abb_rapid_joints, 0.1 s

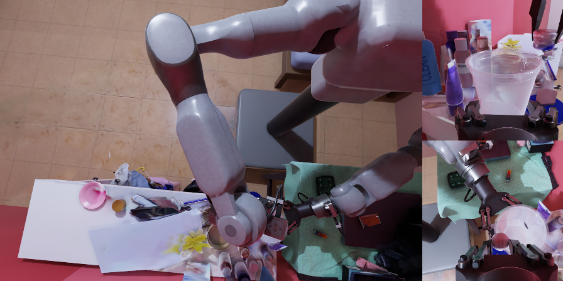R joints 48 19 -83 98 38 -30 -67, 466 -247 190, 7 42 -90, 99 -15 1, 30. L joints 26 -74 30 -82 -30 20 12, 516 -223 74, 41 -84 -34, -90 -44 0, 81. Camera 359 -438 879, -16 -1 -99, -9 100 0
T_ROB_R: MoveAbsJ [47.6,19.4,-82.9,97.7,38.5,-29.6,-67.0], vmax, fine, tool0;
T_ROB_R: g_MoveTo 30.4;
T_ROB_L: MoveAbsJ [26.2,-74.1,30.3,-82.3,-29.6,20.0,12.0], vmax, fine, tool0;
T_ROB_L: g_MoveTo 81.0;

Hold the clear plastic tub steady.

T_ROB_R: MoveAbsJ [47.1,29.3,-83.9,88.4,34.9,-22.9,-72.7], vmax, fine, tool0;
T_ROB_R: g_MoveTo 17.5;
T_ROB_L: g_MoveTo 68.4;
